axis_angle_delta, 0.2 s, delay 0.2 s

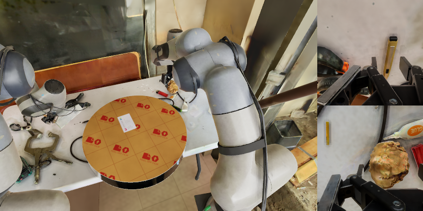R 713 -256 51, -1 -1 -100, -41 91 -1, 88. L 574 406 33, 32 35 -88, -75 66 -1, 42. Camera -187 -10 865, 67 -12 -73, -17 -99 0

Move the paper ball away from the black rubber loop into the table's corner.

right position: 0.0 0.0 -2.3; rotation: 0.82 -0.35 -0.45 0.7
left position: -1.0 1.5 3.3; rotation: -0.61 0.79 0.07 4.5; gripper: 7.4
